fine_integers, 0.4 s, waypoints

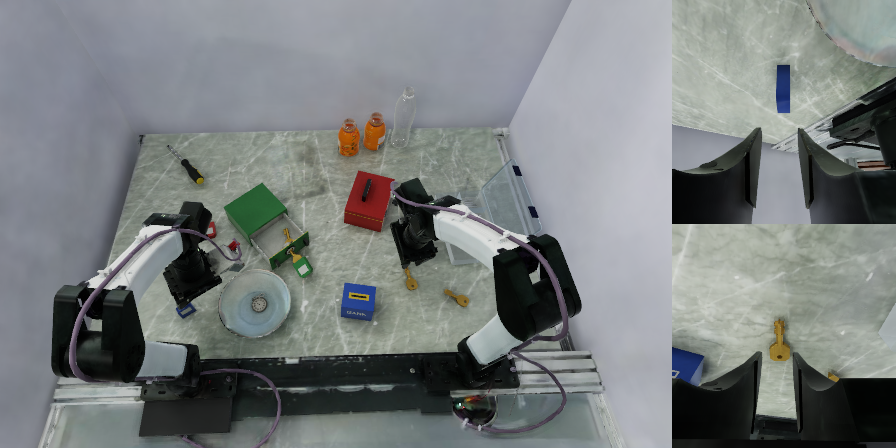R 256 -200 60, 24 4 -97, 22 -98 1, 27. L 172 334 82, -6 14 -99, -84 -54 -2, 33. Camera -175 -1 952, 52 -2 -85, -3 -100 0
25649,-19959,6037,-30817,-3372,-3776,2667,17169,33422,8169,-26674,14599,1900,3291

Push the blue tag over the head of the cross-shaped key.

26472,-19866,1825,-30633,-3391,-3994,2564,16580,33983,3627,-26729,14491,2275,3232
